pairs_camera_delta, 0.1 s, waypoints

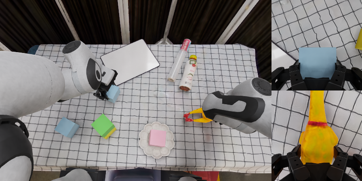R 386 112 798, -3 38 92, 24 90 -37, 66. L -128 6 805, 26 46 85, -42 84 -33, 60. Camera 839, 1 -37 -93

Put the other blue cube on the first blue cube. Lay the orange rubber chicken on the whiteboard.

R: position x=-11 y=-16 z=-47 rotation rx=+0.3 ry=+0.6 rz=-0.5 grip=-40 | L: position x=-47 y=+32 z=-49 rotation rx=-0.6 ry=-0.9 rz=-0.3 grip=-40
